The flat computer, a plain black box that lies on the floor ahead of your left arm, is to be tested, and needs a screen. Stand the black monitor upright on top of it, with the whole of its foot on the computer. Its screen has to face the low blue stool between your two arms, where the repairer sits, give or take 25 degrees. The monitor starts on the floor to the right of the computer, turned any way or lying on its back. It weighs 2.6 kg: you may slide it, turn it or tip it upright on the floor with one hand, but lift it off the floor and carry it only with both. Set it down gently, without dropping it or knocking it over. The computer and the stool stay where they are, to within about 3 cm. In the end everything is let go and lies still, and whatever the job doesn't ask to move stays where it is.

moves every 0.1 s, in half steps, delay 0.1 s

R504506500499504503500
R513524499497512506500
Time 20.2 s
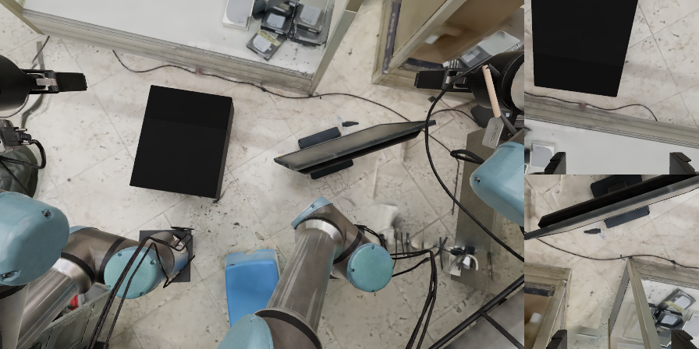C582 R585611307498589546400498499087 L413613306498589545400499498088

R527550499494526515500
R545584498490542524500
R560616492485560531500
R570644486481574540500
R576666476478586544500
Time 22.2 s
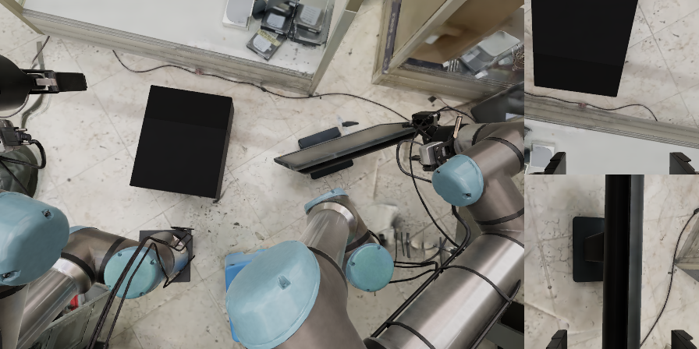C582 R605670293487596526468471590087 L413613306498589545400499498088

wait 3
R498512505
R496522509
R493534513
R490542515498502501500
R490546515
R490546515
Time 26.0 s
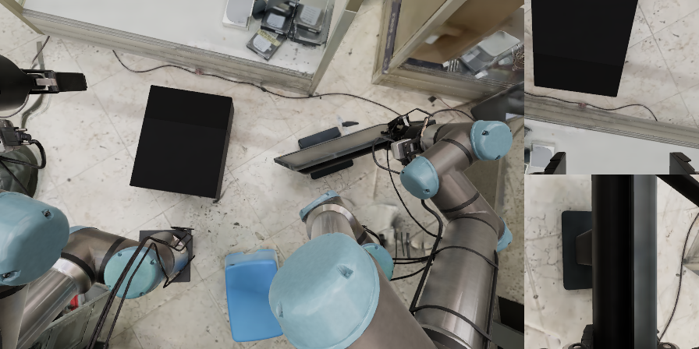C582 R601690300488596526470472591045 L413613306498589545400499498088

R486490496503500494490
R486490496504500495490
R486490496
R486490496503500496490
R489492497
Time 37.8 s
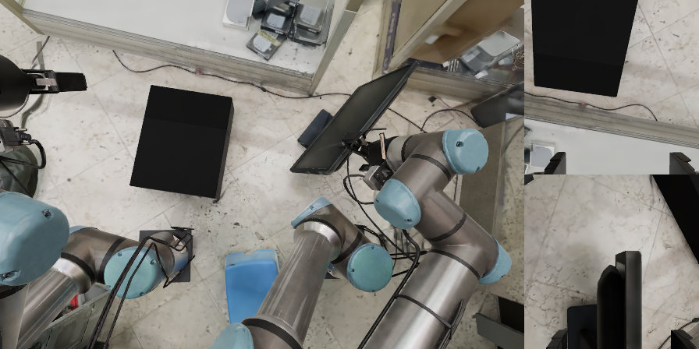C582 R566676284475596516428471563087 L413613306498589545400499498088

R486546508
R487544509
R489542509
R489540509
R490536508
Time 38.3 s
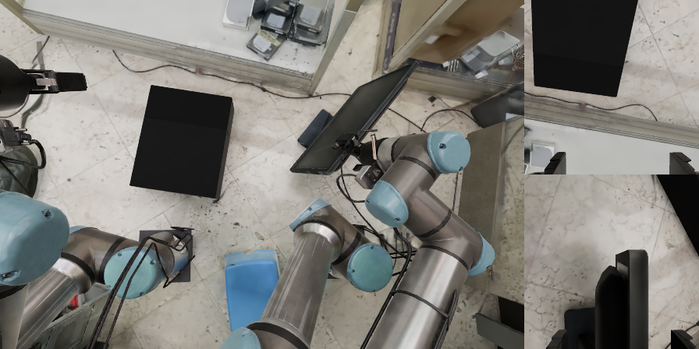C582 R565683285475596516428471563087 L413613306498589545400499498088

R489534506
R491526505
R495518503500500500460
R496510502500500500460
R498504501500500500460
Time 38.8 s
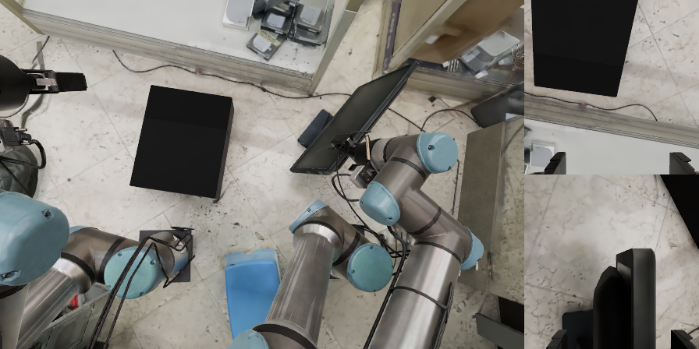C582 R564687285475596516428471563087 L413613306498589545400499498088

hold
R498500501500500500460
R498500501500500500460
R498500501500500500460
R500500500500500500460
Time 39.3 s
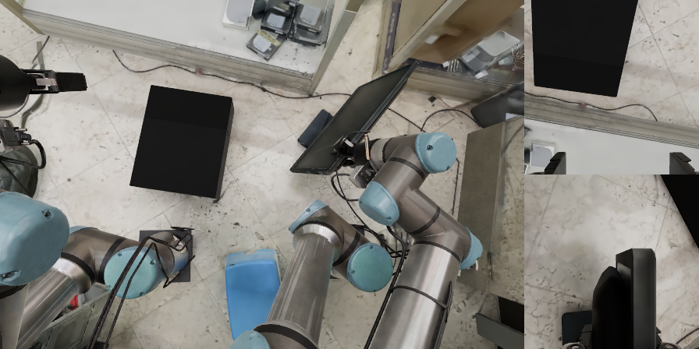C582 R563688285475596516428471563046 L413613306498589545400499498088

R500500500501500502460
R500500500501500502460
R500500500501500502460
hold
hold
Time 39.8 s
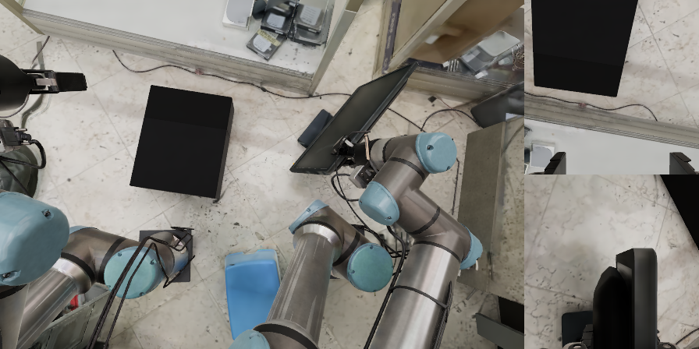C582 R563688285475596516428471562045 L413613306498589545400499498088

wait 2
R507494508496500502490
R513486516495500503490
R518480524492500507490
R523474529490500508490
R526472531490500508490
R522478527492500507490
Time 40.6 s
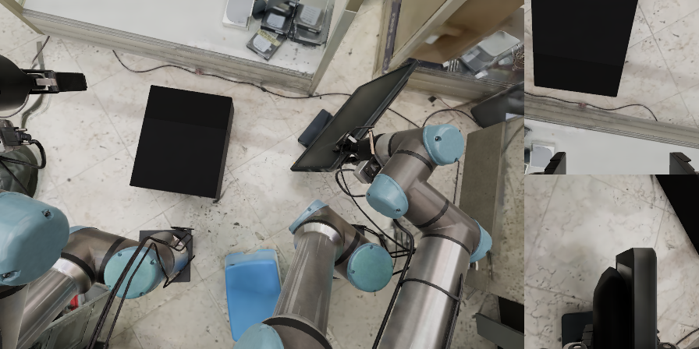C582 R565686287473595513428471563045 L413613306498589545400499498088

R515484519494500506490
R511490512
R507494508
R505496504
R502498504
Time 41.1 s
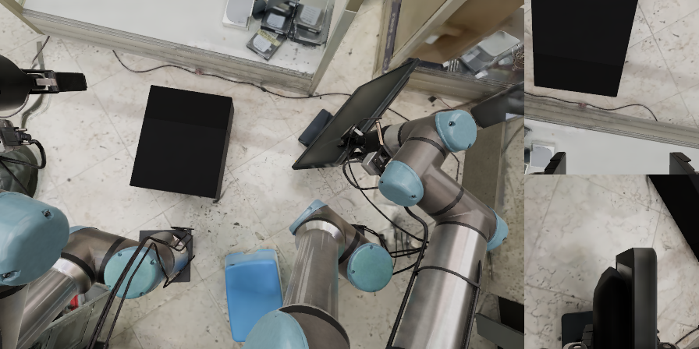C582 R567684290470595510429471564045 L413613306498589545400499498088

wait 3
R505498497502498499490
R509498495502496499490
R514498488502492499490
R519498485502488499490
R523498480500484500490
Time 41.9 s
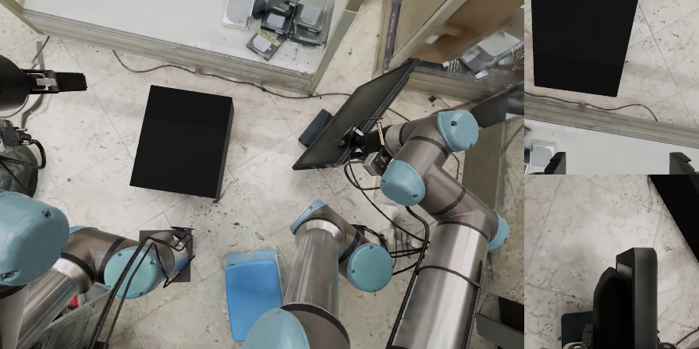C582 R568684289470595509428471563045 L413613306498589545400499498088

R528498476500480500490
R531496474500478500490
R535496472500476500490
R537496473500476500490
R537496473500474500490
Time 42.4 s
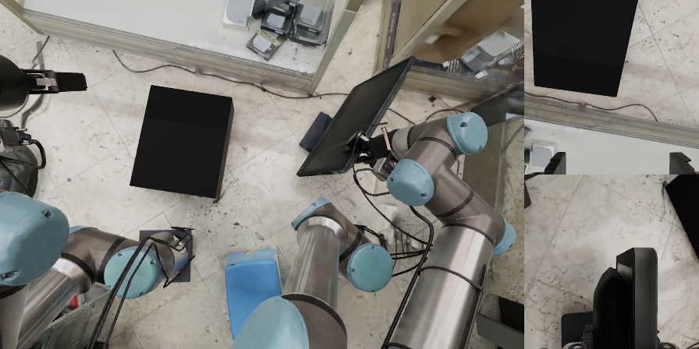C582 R571684286469595506422471555045 L413613306498589545400499498088

R537496473500474500490
R538496474500474500490
R537496475500476500490
R538496477500476500490
R540496478500476500490
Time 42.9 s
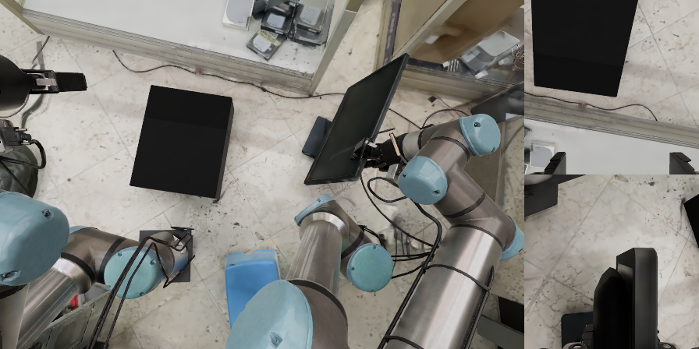C582 R577684282468595502415471545045 L413613306498589545400499498088

R540496478500476500490
R541496480500474500490
R541496480500474500490
R542496481500474500490
R542496481500474500490
